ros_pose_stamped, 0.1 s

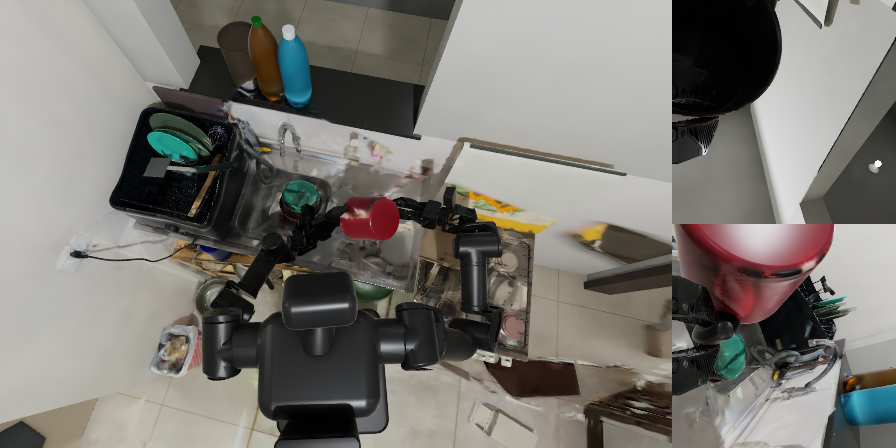R 433 -241 394, 39 88 -29, 84 -46 -27, 17. L 397 -88 460, 24 -70 67, 10 71 70, 7. Camera 20 -44 1450, 32 0 -95, -3 -100 -1
right_pose: {position: {x: 0.4331, y: -0.2413, z: 0.3935}, orientation: {x: -0.728, y: -0.337, z: -0.448, w: 0.394}}
right_gripper: {position: 0.0168}
left_pose: {position: {x: 0.3972, y: -0.0878, z: 0.4600}, orientation: {x: 0.384, y: 0.130, z: -0.002, w: 0.914}}
left_gripper: {position: 0.0070}

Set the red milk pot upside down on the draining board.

right_pose: {position: {x: 0.4335, y: -0.2410, z: 0.3936}, orientation: {x: -0.728, y: -0.337, z: -0.448, w: 0.394}}
right_gripper: {position: 0.0000}
left_gripper: {position: 0.0000}
